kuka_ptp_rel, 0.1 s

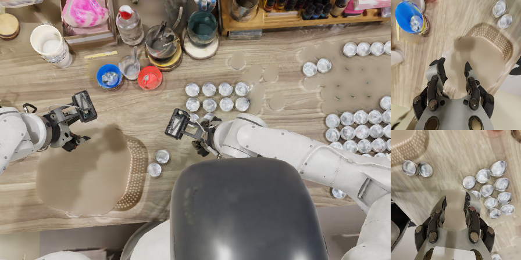R joints -40 -61 11 -103 -44 6 61, 327 27 60, 18 40 -90, 91 -41 0, 42. L joints 26 -10 0 -103 38 -32 -22, 338 324 102, 19 -41 -89, -91 -42 0, 42. Camera 139 39 1342, 16 0 -99, -1 -100 0

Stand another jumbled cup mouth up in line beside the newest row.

R: PTP_REL {A1 0.89, A2 -1.14, A3 -0.71, A4 0.72, A5 0.09, A6 -3.04, A7 0.23}
R: GRIP(43.4)
L: GRIP(42.2)
